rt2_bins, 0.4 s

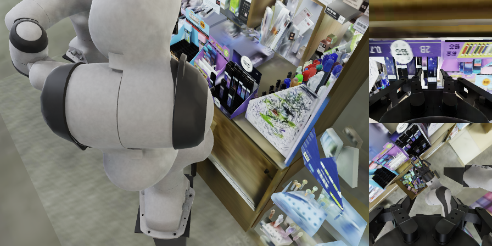R 184 -102 429, -1 -3 -100, -54 -84 3, 85. L 326 -82 71, 100 8 6, -8 100 1, 35. Camera -125 -739 925, 27 52 -81, 88 -47 0

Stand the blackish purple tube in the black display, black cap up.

0 128 128 128 128 128 128 0 114 127 129 128 128 128 149
